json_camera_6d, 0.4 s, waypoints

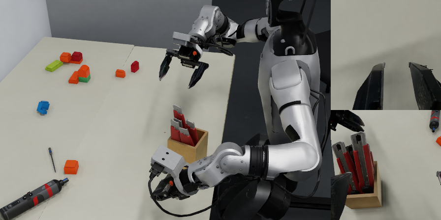R 27 -76 1140, -43 83 -35, -86 -27 43, 81. L -19 188 1010, -65 36 67, 44 -53 72, 24. Camera 819, 0 -81 -59
{"right": {"position": [0.027, -0.076, 1.140], "rotation": [-0.267, -0.483, -0.834, -0.862, -0.267, 0.431], "gripper": 0.081}, "left": {"position": [-0.019, 0.188, 1.010], "rotation": [-0.619, -0.763, -0.185, 0.442, -0.533, 0.722], "gripper": 0.024}}

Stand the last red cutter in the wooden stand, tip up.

{"done": true}
